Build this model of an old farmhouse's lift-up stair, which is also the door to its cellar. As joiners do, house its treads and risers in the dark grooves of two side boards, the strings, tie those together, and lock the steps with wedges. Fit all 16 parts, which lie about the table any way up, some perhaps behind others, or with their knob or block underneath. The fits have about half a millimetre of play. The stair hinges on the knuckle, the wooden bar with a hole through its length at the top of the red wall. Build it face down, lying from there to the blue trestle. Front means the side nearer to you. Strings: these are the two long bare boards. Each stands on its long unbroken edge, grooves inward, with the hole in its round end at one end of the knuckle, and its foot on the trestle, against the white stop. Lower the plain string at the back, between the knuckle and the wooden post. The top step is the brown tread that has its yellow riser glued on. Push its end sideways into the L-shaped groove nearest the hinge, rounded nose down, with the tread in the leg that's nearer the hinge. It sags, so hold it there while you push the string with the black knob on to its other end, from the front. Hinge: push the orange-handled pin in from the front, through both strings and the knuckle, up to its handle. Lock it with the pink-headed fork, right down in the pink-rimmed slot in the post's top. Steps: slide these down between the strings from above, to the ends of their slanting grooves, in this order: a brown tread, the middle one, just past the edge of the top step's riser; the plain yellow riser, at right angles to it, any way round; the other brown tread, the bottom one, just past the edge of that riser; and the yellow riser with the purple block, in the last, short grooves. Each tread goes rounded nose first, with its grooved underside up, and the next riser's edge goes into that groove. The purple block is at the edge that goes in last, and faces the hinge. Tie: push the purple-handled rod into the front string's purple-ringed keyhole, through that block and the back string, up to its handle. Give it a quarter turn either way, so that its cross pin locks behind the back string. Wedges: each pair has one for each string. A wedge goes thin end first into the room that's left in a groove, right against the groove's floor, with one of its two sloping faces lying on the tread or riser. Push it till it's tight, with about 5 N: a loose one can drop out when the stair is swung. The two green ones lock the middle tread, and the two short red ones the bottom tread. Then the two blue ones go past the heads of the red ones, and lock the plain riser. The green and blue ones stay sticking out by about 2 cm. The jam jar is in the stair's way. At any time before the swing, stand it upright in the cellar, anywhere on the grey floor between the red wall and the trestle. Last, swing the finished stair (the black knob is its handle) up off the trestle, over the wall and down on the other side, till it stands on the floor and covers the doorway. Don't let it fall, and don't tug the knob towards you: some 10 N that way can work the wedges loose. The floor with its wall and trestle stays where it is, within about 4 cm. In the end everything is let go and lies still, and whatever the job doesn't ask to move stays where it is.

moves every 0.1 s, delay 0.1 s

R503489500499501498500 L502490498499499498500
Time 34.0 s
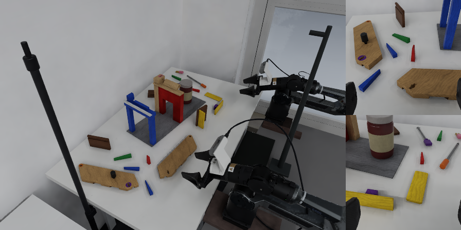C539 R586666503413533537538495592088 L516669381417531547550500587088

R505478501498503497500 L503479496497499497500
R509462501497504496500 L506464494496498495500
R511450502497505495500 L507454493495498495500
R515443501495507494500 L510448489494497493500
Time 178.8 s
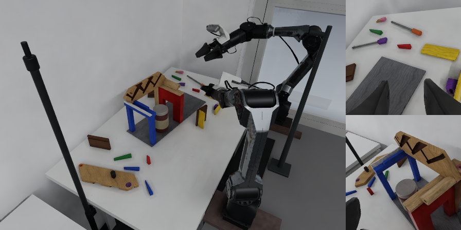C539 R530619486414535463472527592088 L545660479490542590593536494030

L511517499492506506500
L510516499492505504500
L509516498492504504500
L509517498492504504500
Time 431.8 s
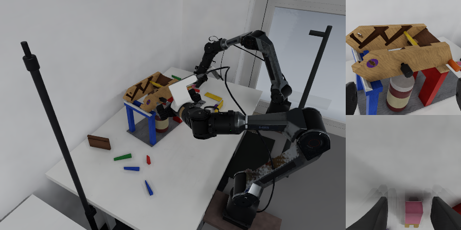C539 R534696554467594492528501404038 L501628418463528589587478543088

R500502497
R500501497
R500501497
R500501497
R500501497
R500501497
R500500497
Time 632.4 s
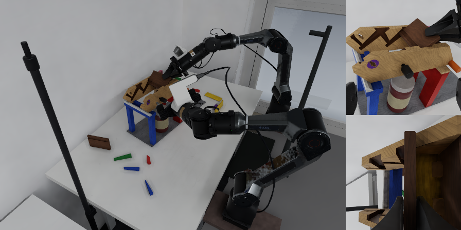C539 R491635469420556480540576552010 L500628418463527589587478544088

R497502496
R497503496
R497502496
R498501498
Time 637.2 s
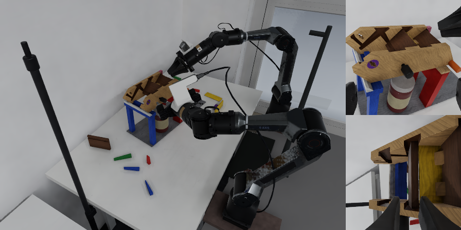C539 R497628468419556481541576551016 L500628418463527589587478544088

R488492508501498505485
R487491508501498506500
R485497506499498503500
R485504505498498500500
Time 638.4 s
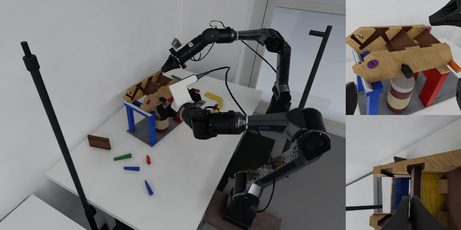C539 R490628474420555477537576553000 L500628418463527589587478544088

R498502497
R498502497
R498502497
R498502497
R498502497
R498502497
R498501497
R499501498
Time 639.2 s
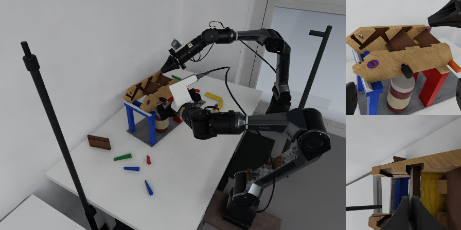C539 R489629474420555477537576552000 L500628418463527589587478544088

hold
hold
hold
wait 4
R497503501
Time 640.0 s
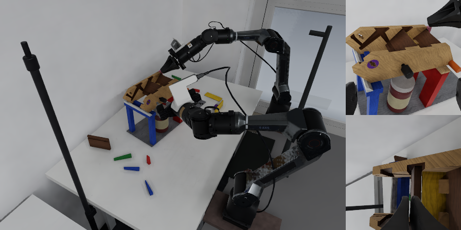C539 R489629474420555476537577552000 L500628418463527589587478544088

R495505502502500500500
R494507500
R494506498
R494505497
R494504496
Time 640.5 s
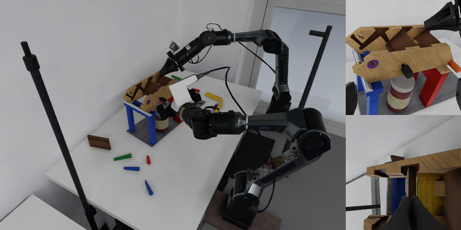C539 R488632474421556477538576552000 L500628418463527589587478544088

R495501496
R495502495
R495503495
R496501496
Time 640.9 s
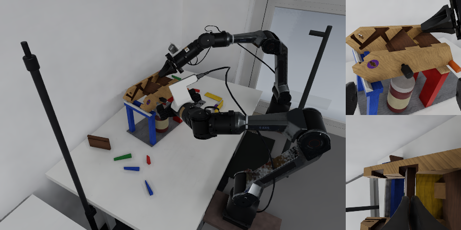C539 R487634473421556477538576553000 L500628418463527589587478544088

R497500497
R498498499
R498498499
R499498499
R499497499
R499497499
R499497499
R499497499
R499497499
R499497499
R499497499
R499497499
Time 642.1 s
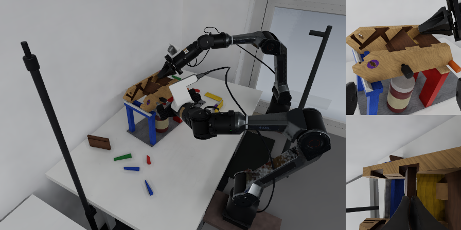C539 R486634472420556477538576553000 L500628418463527589587478543088

R499498500
hold
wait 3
R499501498
R497503497
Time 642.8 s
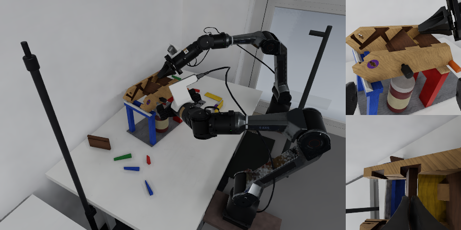C539 R486634472420556477538576553000 L500628418463527589587478543088

R496506495
R496508495
R497507496
R497506496
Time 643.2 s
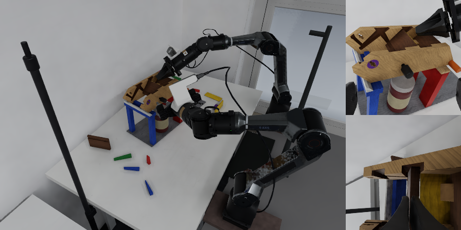C539 R484635470420555477537576553000 L500628418463527589587478543088

R497506496
R497506497
R497505498
R498504498
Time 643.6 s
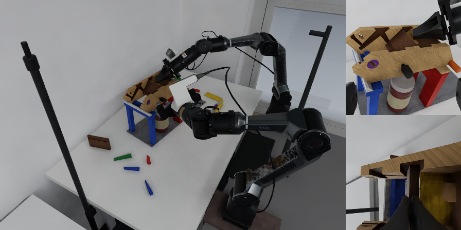C539 R484637469420555477538576553000 L500628418463527589587478543088

R498503498
R498502498
R499502499
hold
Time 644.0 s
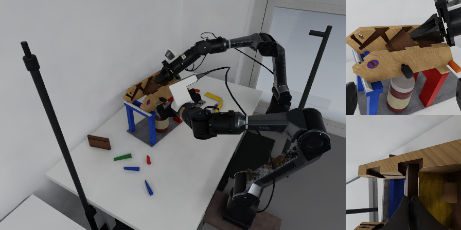C539 R483638469420556477538576553000 L500628418463527589587478543088

hold
hold
R500503498
R501506497500500498500
R501509496
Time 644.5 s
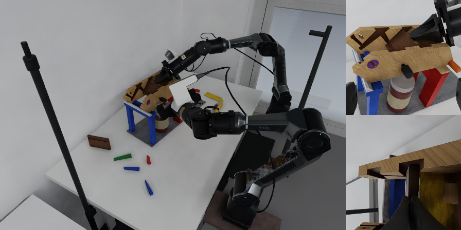C539 R483638468420555477537576553000 L500628418463527589587478543088

R502511496500499497500
R502511497500498497500
R503514495500498496500
R503517495500498495500
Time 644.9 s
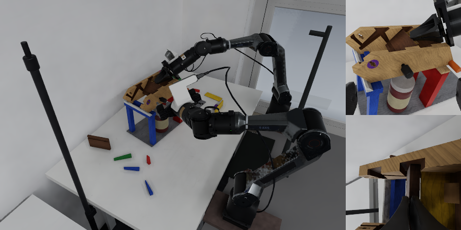C539 R483638468420555478537576553000 L500628418463527589587478543088

R503517495500498495500
R503516495500498495500
R503516495500498495500
R503516495500498495500
R503516495500498495500
R503516495500499495500
R503515495500499495500
R503515495499499496500
R503514495499499496500
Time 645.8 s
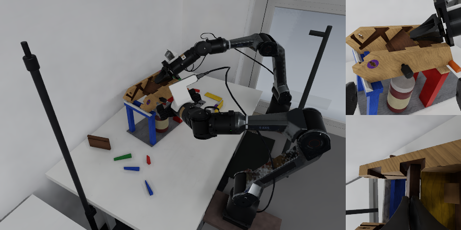C539 R483638468420555478537576553000 L500628418463527589587478543088

R503515495500498496500
R503515495500498496500
R503515495500499496500
R503515495499499495500
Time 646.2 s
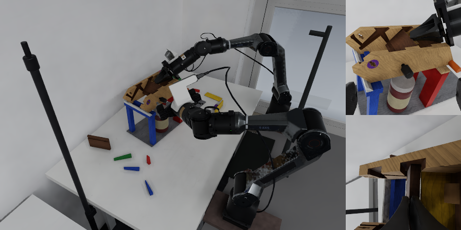C539 R483638468420555477537576554000 L500628418463527589587478543088

R503515495499499495500
R503514495499499495500
R503515495499499495500
R503516494500499495500
R502517492500498495500
R502517492500498495500
R503516492500498496500
R503516493500498496500
R503517493500498495500
R502517493500498495500
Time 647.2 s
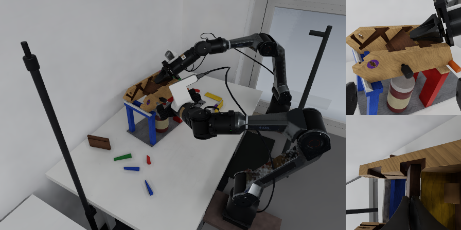C539 R483638468420555477537576554000 L500628418463527589587478543088

R502516493500498495500
R503517493500498495500
R503517493500498495500
R503517493500498495500
R503517493500498495500
R503517493500498496500
R503516493500498496500
R502516493500498496500
R502512495500499497500
R502508497
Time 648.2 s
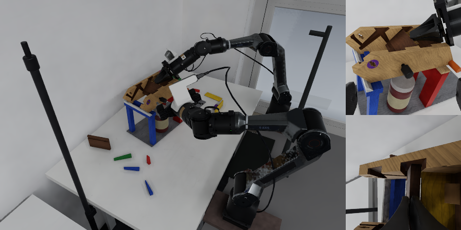C539 R483638468420555477537576554000 L500628418463527589587478543088

R501504498500500499500
R501501500
hold
hold
hold
R501502499
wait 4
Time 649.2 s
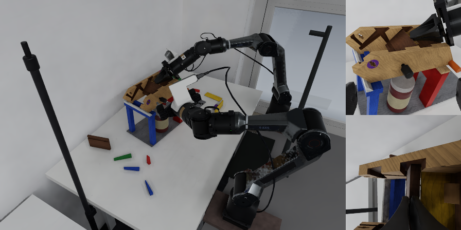C539 R483638468420555477537576554000 L500628418463527589587478543088

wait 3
R503497503
R506492506
R509489509
R511485512
R510486511
R506484511500501503500
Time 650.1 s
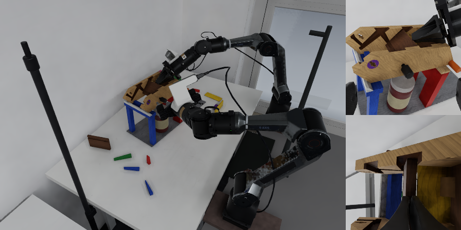C539 R485639468423559476539574555000 L500628418463527589587478543088

R503484512500502504500
R501482511500502505500
R501482511500503505500
R501482512500503505500
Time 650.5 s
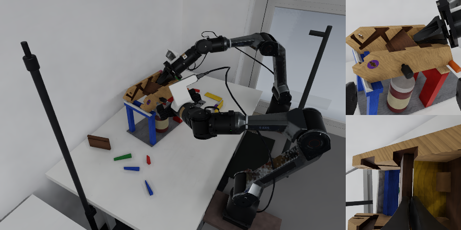C539 R486639468423559475539574555000 L500628418463527589587478543088

R500482511499503505500
R500482511499503505500
R500482511500503505500
R500482512500503505500
R500482512499503505500
R500482511499503505500
R500482511500503505500
R500482511500503505500
R500482511499503505500
R500482511499503505500
R500482511500502505500
R500482512500502505500
R500482512500503505500
R500482512499503505500
R500482512499503505500
R500482512499503505500
R500482511500503505500
R500482512500503505500
R500482511499503505500
R500482511499503505500
R500482512500503505500
R500482512500503505500
R500482511499503505500
R500482512499503505500
R500482512500503505500
R500482511500503505500
R500482511499503505500
R500500500500500500500
hold
R500498501
R500498503
R500498503
R500498503
R500498503
R500498503
R500498503
R500498503
R500498503
R500498502
R500498502
R500498502
R500498502
R500498502
R500498502
R500498502
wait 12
R500500500
hold
hold
hold
hold
hold
hold
R502495503
R504489506
R507480512
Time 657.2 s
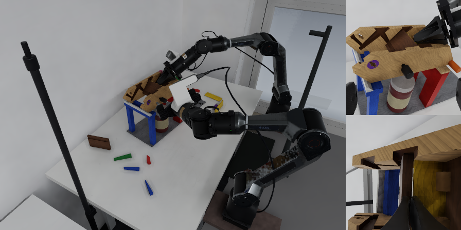C539 R486639468424560475539573556000 L500628418463527589587478543088

R509471517
R510461527505501505540
R510452533510502509540
R513468537513502507540
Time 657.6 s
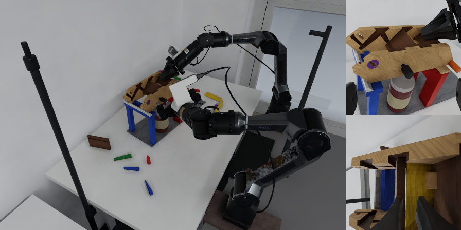C539 R489635473425562476541571557021 L500628418463527589587478543088

R515488539513503502525
R515504537512503498511
R516516535510503495500
R518520533510502494500
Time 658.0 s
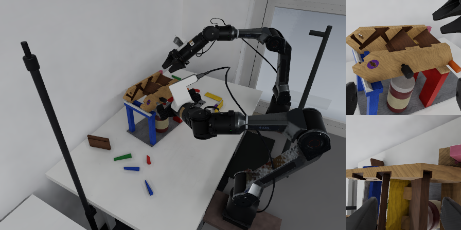C539 R494632484425564485542564565056 L500628418463527589587478543088

R518520532509502494500
R519520530508502493500
R521521529508501493500
R522522528507501492500
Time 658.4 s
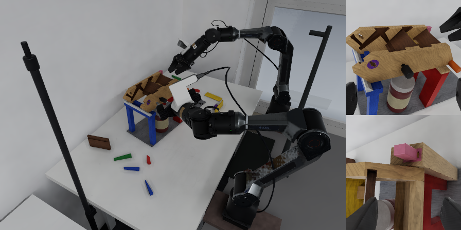C539 R501641493431572492548554569056 L500628418463527589587478543088

R523523527507501492500
R524524526507501491500
R525525525507501491500
R527525524506501490500
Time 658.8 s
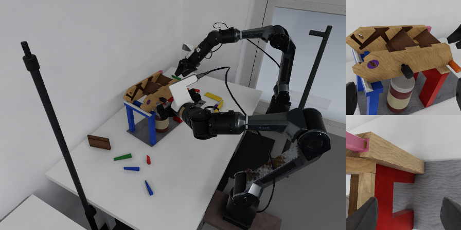C539 R509650501439579498554544572056 L500628418463527589587478543088

R529526524506500489500
R529525523505500489500
R531526522505500489500
R533526521505500489500
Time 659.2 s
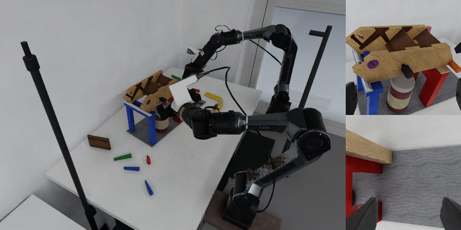C539 R520659508449586502559532574056 L500628418463527589587478543088

R534526520504500488500
R535526518504499488500
R537527517503499487500
R538527516503499487500
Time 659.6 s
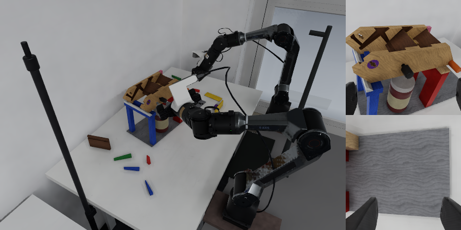C539 R529665512458590505561524575056 L500628418463527589587478543088

R540527515503499486500
R541527514502499485500
R542527512502499485500
R542525510501499485500
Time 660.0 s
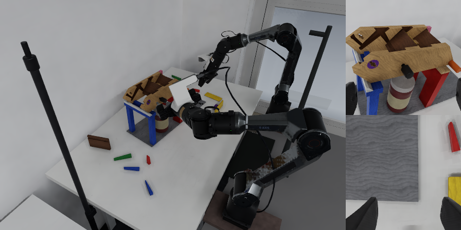C539 R541672516468594508563515576056 L500628418463527589587478543088

R539523508500499486500
R535521507500499487500
R530518505500499489500
R522514504500499491500
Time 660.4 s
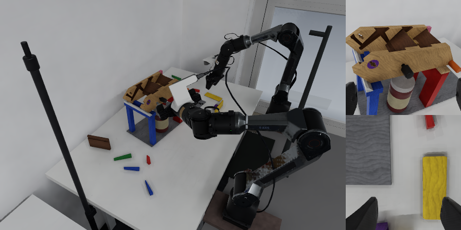C539 R551677519477597509563508577056 L500628418463527589587478543088

R520513503499499491500
R519513502499499491500
R520513502499499491500
R520513501499499491500
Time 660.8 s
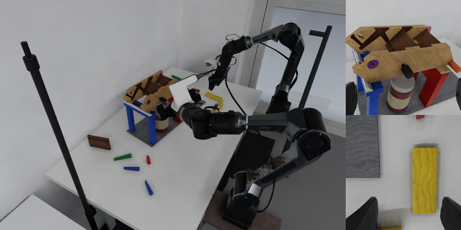C539 R554678519480598509563506578056 L500628418463527589587478543088

R520512501498500491500
R519512501498500491500
R520513501498500491500
R518512500498499492500
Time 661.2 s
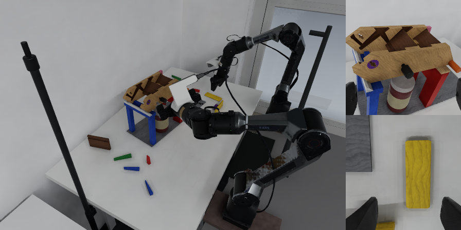C539 R557679520483598509563504578056 L500628418463527589587478543088

R515511500499499492500
R512509500499500493500
R511509500499500493500
R511509499498500494500
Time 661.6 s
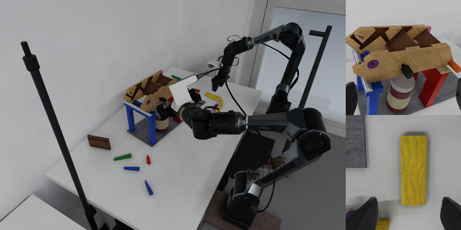C539 R559680520484598509562503578056 L500628418463527589587478543088

R511509499498500494500
R510509499498500494500
R510509499498501494500
R510509499498501494500
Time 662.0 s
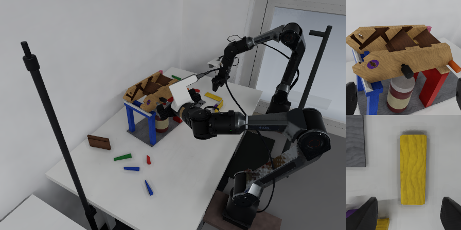C539 R559680520484598509562503578056 L500628418463527589587478543088

R509509500498501494500
R509509500498501494500
R509509499498501494500
R509509500498501494500
R509509500498501494500
R509509500498501494500
R509509499498501494500
R509509499498501494500
R509508500498500494500
R508508500498500494500
R508508500498500494500
R507508500499500495500
R507508500499500495500
R507508500499500495500
R507508500499500495500
R506508499498500495500
R506508499498500495500
R506507499498500496500
